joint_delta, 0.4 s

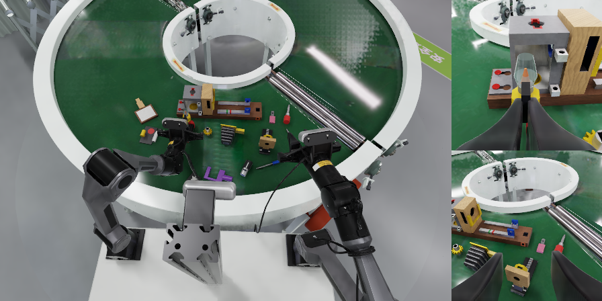R joints 17 40 -42 -1 29 2, 246 -226 290, 90 23 -37, 25 -97 -1, 42. L joints -37 107 -40 -43 -51 19, 414 129 88, 96 -6 -29, -6 -100 1, 7. Camera -145 -39 921, 47 1 -88, 4 -100 1

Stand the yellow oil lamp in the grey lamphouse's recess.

R495513499500484484501 L489561446475471508493
